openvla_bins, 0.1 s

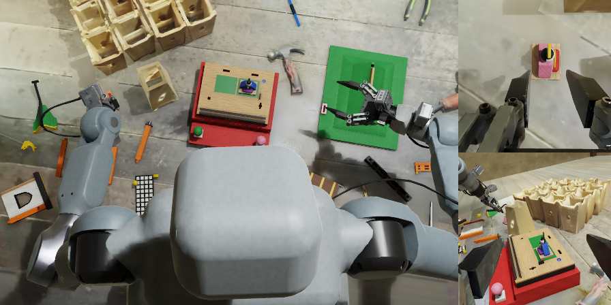R 276 -151 1292, -90 -36 26, 42 -88 24, 80. L -384 -156 1505, -21 -30 93, 91 -42 7, 34. Camera 1544, 0 -17 -99

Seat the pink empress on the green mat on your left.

128 128 128 128 128 128 201 129 128 128 128 128 128 87
